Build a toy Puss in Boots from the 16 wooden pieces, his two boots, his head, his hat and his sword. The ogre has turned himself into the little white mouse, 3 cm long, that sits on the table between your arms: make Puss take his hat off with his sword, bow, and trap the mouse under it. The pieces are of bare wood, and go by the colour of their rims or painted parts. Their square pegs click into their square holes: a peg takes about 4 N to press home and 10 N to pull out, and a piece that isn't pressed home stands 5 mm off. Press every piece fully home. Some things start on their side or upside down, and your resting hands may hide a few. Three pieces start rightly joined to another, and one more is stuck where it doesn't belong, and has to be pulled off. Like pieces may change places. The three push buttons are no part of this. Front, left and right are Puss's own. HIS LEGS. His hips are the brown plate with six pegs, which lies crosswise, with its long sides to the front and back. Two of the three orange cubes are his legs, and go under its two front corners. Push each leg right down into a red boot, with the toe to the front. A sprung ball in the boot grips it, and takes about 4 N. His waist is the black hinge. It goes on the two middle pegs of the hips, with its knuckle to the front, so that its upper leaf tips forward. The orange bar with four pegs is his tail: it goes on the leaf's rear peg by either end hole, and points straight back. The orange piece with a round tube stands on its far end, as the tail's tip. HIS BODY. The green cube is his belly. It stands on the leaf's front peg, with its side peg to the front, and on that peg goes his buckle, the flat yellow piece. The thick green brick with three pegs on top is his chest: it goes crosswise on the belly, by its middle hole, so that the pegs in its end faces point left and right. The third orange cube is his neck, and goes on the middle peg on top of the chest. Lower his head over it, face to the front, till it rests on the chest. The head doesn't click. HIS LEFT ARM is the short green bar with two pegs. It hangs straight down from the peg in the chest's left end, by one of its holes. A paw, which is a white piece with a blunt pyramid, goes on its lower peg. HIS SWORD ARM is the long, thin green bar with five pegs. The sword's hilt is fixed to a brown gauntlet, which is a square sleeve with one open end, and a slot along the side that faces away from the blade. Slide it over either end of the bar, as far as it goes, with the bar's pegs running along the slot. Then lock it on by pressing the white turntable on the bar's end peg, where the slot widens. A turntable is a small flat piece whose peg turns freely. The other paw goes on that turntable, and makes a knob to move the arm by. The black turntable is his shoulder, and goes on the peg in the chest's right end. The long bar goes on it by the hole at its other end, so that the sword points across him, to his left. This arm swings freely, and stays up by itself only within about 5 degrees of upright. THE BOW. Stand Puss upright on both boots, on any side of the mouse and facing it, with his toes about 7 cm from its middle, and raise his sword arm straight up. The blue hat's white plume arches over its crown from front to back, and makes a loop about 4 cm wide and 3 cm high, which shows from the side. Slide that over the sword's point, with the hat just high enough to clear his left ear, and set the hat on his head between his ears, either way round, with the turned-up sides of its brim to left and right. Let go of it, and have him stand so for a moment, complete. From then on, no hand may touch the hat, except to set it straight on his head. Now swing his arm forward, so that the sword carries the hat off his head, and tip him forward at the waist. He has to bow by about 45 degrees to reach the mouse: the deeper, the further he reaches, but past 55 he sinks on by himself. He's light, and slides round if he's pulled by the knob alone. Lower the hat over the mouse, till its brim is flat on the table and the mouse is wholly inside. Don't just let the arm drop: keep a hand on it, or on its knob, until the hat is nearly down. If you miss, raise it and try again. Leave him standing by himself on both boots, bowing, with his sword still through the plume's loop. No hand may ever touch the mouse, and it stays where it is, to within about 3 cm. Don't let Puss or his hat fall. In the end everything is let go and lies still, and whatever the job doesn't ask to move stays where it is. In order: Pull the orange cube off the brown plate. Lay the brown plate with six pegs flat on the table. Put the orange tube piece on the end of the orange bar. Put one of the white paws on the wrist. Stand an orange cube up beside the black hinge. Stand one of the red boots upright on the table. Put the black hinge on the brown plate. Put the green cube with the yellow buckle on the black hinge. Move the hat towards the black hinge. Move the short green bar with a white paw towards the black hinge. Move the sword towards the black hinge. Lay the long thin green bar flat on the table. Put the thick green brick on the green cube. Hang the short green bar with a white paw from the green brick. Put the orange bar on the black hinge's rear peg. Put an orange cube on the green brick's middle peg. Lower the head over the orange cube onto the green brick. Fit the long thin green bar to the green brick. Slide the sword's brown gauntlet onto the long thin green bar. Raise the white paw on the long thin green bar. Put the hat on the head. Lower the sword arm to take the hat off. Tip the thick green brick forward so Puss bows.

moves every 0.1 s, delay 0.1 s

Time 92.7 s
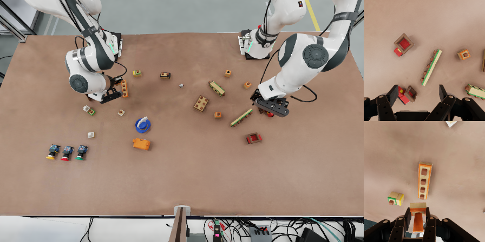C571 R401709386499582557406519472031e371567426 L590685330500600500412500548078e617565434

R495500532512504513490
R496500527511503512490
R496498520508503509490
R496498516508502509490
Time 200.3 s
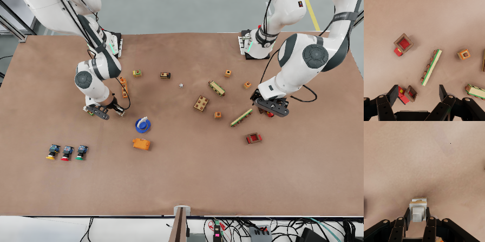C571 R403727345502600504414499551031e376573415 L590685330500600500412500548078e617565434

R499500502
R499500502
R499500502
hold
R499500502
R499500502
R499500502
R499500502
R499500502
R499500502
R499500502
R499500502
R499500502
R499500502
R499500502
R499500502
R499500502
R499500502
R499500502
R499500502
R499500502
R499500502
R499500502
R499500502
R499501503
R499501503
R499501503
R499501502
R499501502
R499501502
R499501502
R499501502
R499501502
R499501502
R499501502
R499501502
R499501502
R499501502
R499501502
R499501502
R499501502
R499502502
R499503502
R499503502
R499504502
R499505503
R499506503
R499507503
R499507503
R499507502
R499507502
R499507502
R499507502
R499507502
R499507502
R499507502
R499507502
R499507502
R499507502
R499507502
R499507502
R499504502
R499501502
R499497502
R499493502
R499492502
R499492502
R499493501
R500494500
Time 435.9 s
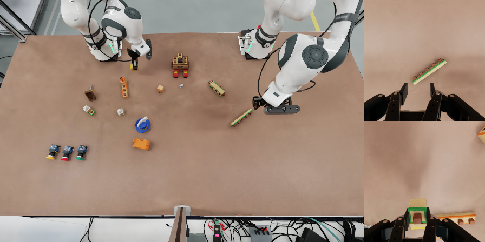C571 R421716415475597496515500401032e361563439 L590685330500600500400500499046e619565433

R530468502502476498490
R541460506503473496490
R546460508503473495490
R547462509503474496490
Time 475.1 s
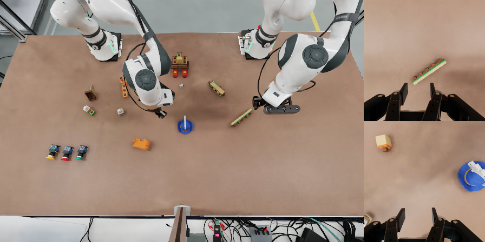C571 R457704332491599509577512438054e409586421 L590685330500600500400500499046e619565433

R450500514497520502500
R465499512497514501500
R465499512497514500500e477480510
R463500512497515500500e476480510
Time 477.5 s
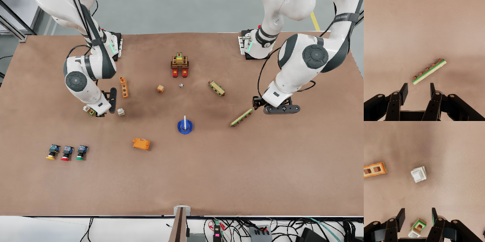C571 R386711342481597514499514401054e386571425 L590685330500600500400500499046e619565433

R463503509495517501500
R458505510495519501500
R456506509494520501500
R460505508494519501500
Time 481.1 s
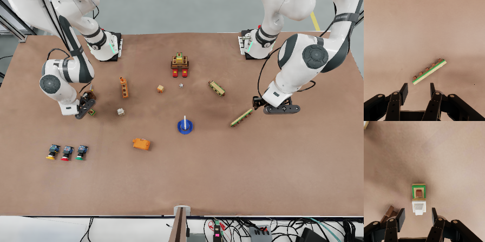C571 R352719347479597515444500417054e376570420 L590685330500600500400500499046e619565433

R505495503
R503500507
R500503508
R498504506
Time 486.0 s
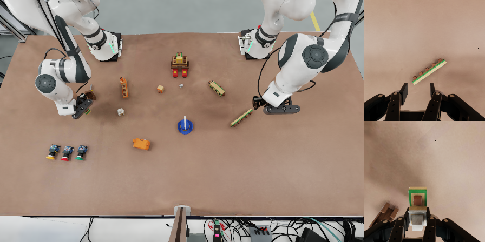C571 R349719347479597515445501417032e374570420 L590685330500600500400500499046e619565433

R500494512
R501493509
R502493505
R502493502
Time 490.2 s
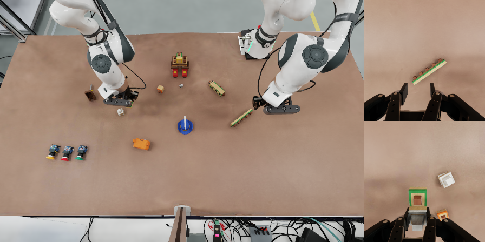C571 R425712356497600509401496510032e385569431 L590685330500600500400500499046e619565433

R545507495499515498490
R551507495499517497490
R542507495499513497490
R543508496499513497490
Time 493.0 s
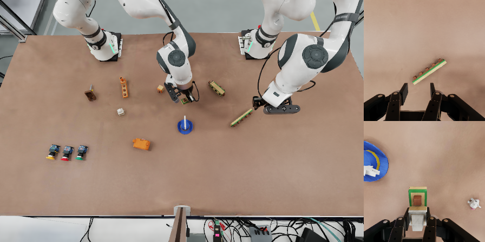C571 R510719360517599501459506591032e424595430 L590685330500600500400500499046e619565433

R550514498504519495490
R548514498504520495490
R542513498504517496490
R537515498504518496490
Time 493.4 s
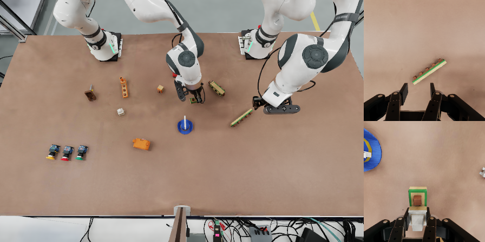C571 R523721360520598500478504597032e429603430 L590685330500600500400500499046e619565433

R532515498504519495490
R525515497504517496490
R518516496503511497490
R512516495501506497490
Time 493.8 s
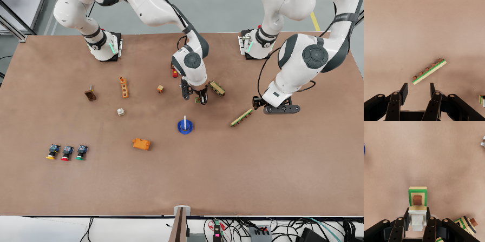C571 R529724361523597501493501600032e432608430 L590685330500600500400500499046e619565433

R509516495500504497490
R507513494500503498490
R507512494500502498490
R508511494500502498490
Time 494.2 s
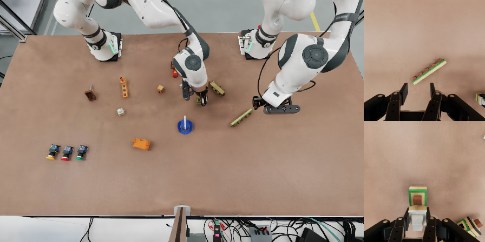C571 R530727361523597501495500600032e433611430 L590685330500600500400500499046e619565433

R507511494500502497490
R507511494500502497490
R507511494500502497490
R507511494
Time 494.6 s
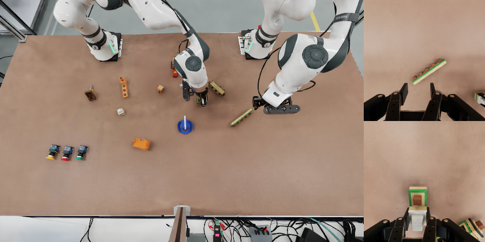C571 R530729361522597501495500600032e433612430 L590685330500600500400500499046e619565433

R507509495
R507508495
R507506495500501497490
R507506495500501497490
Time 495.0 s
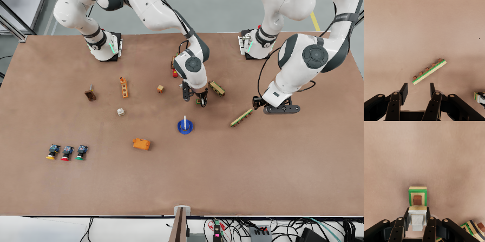C571 R529729361522597501496500600032e433612430 L590685330500600500400500499046e619565433

R508505495500501497490
R506505495
R504505495
R501503496
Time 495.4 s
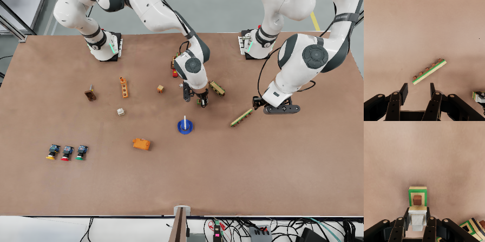C571 R531731361525597500497500600032e434614429 L590685330500600500400500499046e619565433

R500500497
R499499498
hold
hold
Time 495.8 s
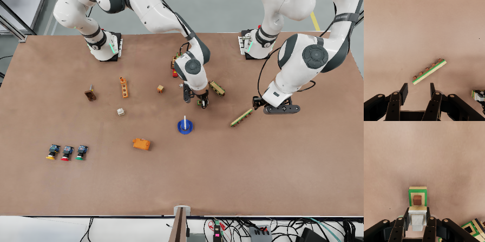C571 R532731360525597500497501600032e434615429 L590685330500600500400500499046e619565433

hold
hold
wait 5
R499500502500500500514
R499500502500500500514
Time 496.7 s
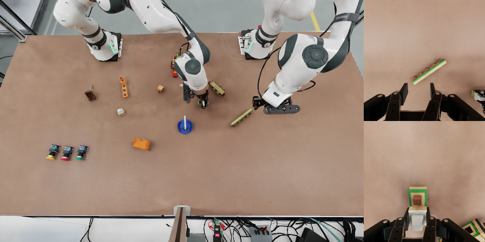C571 R532731359525597500497501600032e434615429 L590685330500600500400500499046e619565433

R499500502500500500514
R499500502500500500508
hold
hold
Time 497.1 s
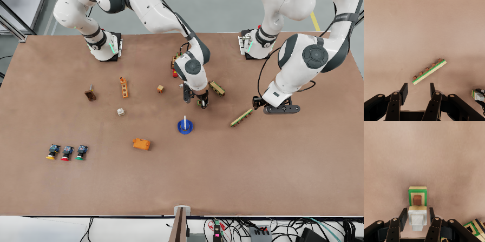C571 R532731360525597500496501600046e434614429 L590685330500600500400500499046e619565433

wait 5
R497493500
R496487500
R492468500
R487452501
R474450503499493502516
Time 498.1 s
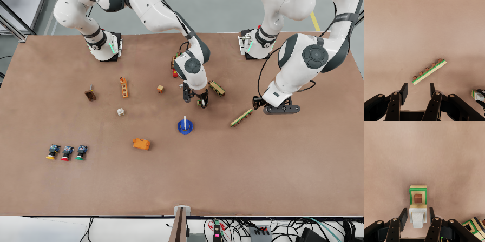C571 R531726359526597499497502600046e433611430 L590685330500600500400500499046e619565433

R461456507499486504516
R460470508499485505515
R453481508499485505500
R449487508498485505500
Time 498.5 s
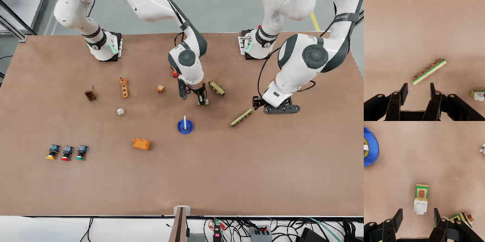C571 R524715359526597501484503599062e428601432 L590685330500600500400500499046e619565433

R445489508497485506500
R457490506498489505500
R457488505497489504500
R456488505497488503500
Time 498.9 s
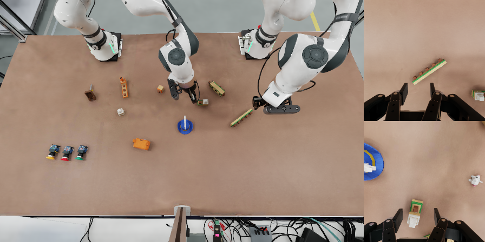C571 R511714361522598503472503596062e422592433 L590685330500600500400500499046e619565433

R450488504496486503500
R460489504497489502500
R458488504497489502500
R457487504497488502500
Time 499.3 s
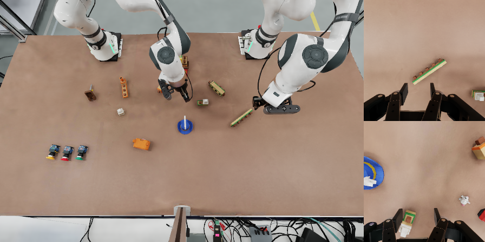C571 R499713362520598503461505592062e416586434 L590685330500600500400500499046e619565433

R452487503497487503500
R461488502497490502500
R460488502497490502500
R458487502497489502500
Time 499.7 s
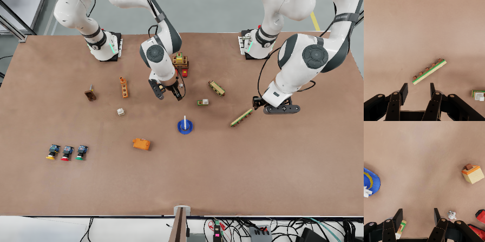C571 R487712363518598504452505587062e410581434 L590685330500600500400500499046e619565433

R452488502497487502500
R462488500498490501500
R461487500498490501500
R459486500498489501500
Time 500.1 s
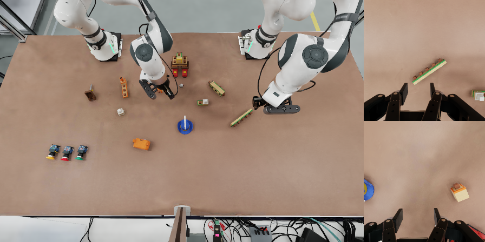C571 R475711364516599505443505582062e404576435 L590685330500600500400500499046e619565433

R454487500497487501500
R464488500497490501500
R462487501497490501500
R460487501497489501500
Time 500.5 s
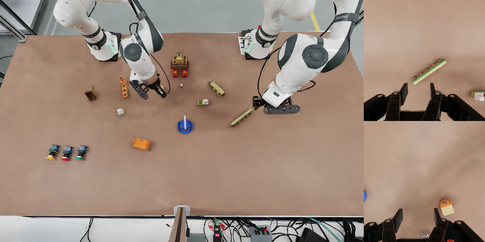C571 R463710365514599505435505576062e397572435 L590685330500600500400500499046e619565433

R455487500497488501500
R464487499498490500500
R463486499498490500500
R461486499497489500500
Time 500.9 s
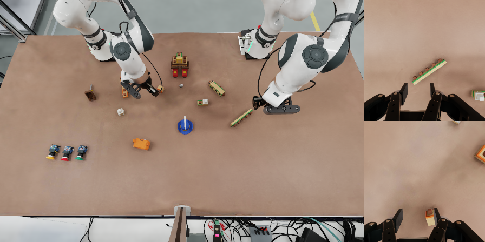C571 R451710366512599506427504569062e390569436 L590685330500600500400500499046e619565433

R455486499497488500500
R465487498497491500500
R463486499497490499500
R462486498497489499500
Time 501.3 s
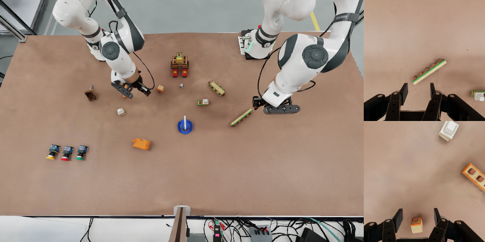C571 R439709367510599507421504561062e383566436 L590685330500600500400500499046e619565433

R456486498497487500500
R466487497497491500500
R464486497497491499500
R462486498497489499500
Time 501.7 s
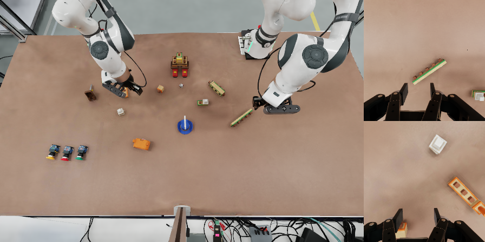C571 R428709368508599508415503553062e375564437 L590685330500600500400500499046e619565433

R456487498497487499500
R465487497497491499500
R464486497497491499500
R462486497497489499500
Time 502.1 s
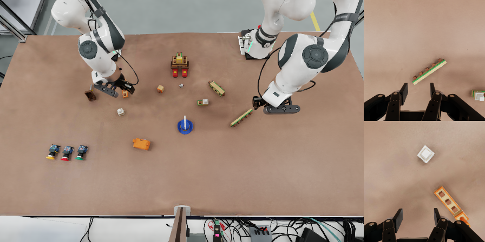C571 R416708369507599508410503544062e367563439 L590685330500600500400500499046e619565433

R456486497497488500500
R465487496498491499500
R463486497498490499500
R460486498498489500500
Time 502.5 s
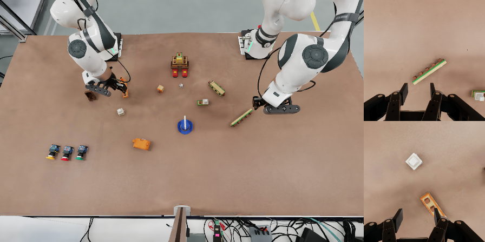C571 R405708369506599508406503534062e360563441 L590685330500600500400500499046e619565433

R454486498498488501500
R463487497498491500500
R462486497498490499500
R459487497498489500500
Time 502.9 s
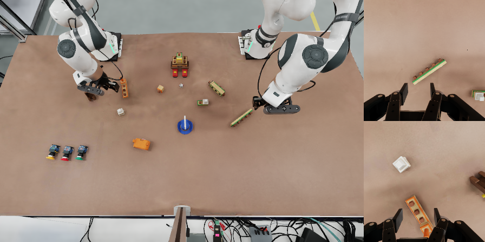C571 R394708370505600509403503524062e354563444 L590685330500600500400500499046e619565433

R452487498498487501500
R462487497498491500500
R461487497498490500500
R458488496498489500500
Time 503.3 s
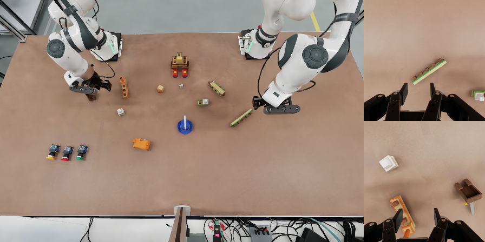C571 R382708371504599510401502513062e349563447 L590685330500600500400500499046e619565433

R451489496498487501500
R460489495498490501500
R458489496498489501500
R459490496498488501500
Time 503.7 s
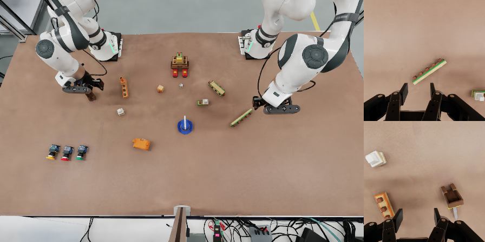C571 R371708372502599511400502501062e345563450 L590685330500600500400500499046e619565433

R459490496498488502500
R461490496498490501500
R470490495498493501500
R474491494498493501500
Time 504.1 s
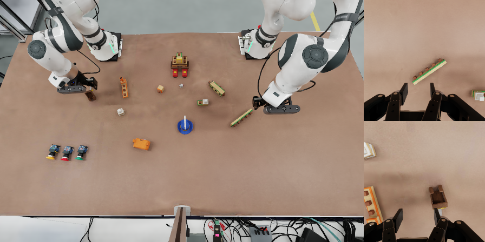C571 R362709373501599511401502490062e343564452 L590685330500600500400500499046e619565433

R476492494498492502500
R477492494498492502500
R477492494498493502500
R478493494498494502500
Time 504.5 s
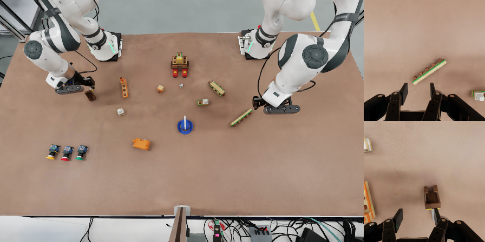C571 R359710373501599512402503482062e342564452 L590685330500600500400500499046e619565433

R478493494498494503500
R478493493498494503500
R479493493498495503500
R481493493498496503500
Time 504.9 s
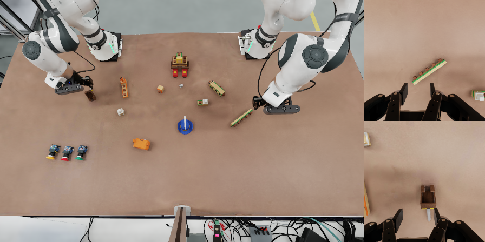C571 R356710374500599512403503476062e341564453 L590685330500600500400500499046e619565433

R483492492498498503500
R485492492498499503500
R485492492498500503500
R485492492497500503500e492502508
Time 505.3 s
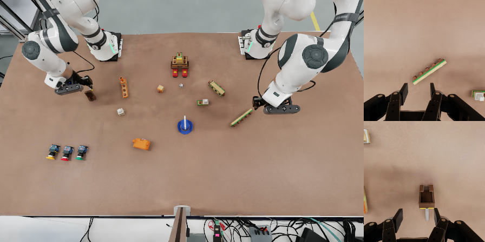C571 R356710374500599512403503474062e341564453 L590685330500600500400500499046e619565433

R485492492498500503500e492502508
R488492492498501502500
R494491492
R498492494
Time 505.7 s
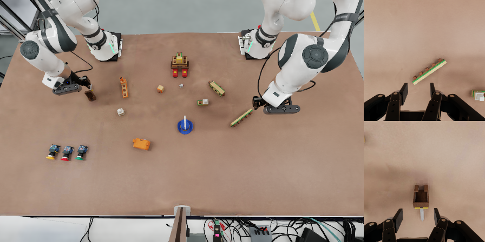C571 R352710373497599511404500473062e340564453 L590685330500600500400500499046e619565433

R500495497
R501498500
hold
R501501501
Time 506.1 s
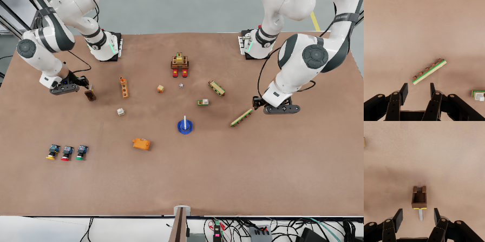C571 R352708372497599510403500474062e339565455 L590685330500600500400500499046e619565433

R501502501
R501502501
R501502501
R501502501
R501502501
R501502501
R501502501
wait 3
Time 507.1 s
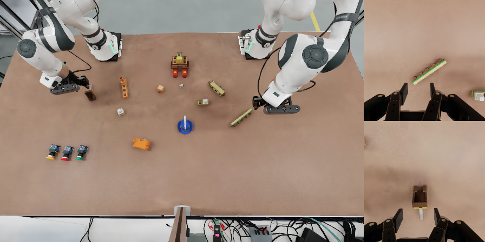C571 R352708372497599510403500474062e340565455 L590685330500600500400500499046e619565433

Re515496497
Re530493495
Re544490493
R496504499
R493507500
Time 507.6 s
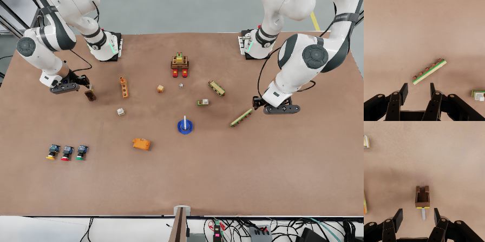C571 R353707372498600509403500475062e345563455 L590685330500600500400500499046e619565433

R496507500
R500503499
R503497498
R503495497
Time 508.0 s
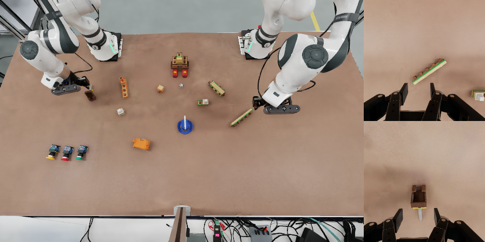C571 R351710373496599511403499474062e350562452 L590685330500600500400500499046e619565433

R502494497
R501495498
R501496499
R502496500
